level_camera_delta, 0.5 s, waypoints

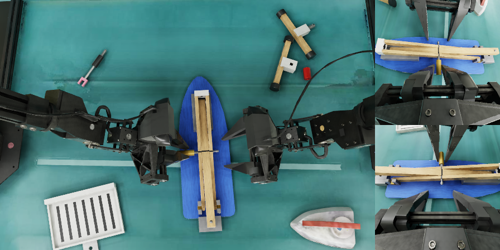R 76 780 159, -78 63 -6, -7 1 100, 49. L -18 766 157, 75 66 -4, 6 -14 -99, 12. Camera 799, -1 96 27, 100 1 0

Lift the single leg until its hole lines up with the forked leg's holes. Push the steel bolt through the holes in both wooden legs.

R502503501499500498501 L510501500500500500488
